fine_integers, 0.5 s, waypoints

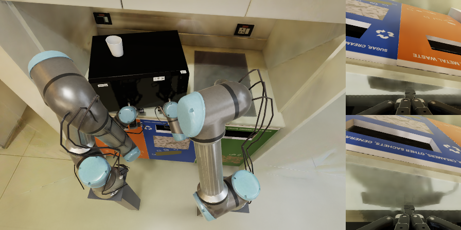R 474 53 22, 59 14 -80, -23 97 0, 1. L 425 254 23, 58 13 -80, -23 97 0, 0. Camera -187 -8 991, 53 2 -85, 8 -100 3
47391,5313,2200,-2886,24811,944,59,42492,25371,2256,-2932,24863,911,37

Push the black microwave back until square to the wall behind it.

47969,5481,2585,-2880,24798,953,0,42973,25298,2387,-2915,24858,910,4
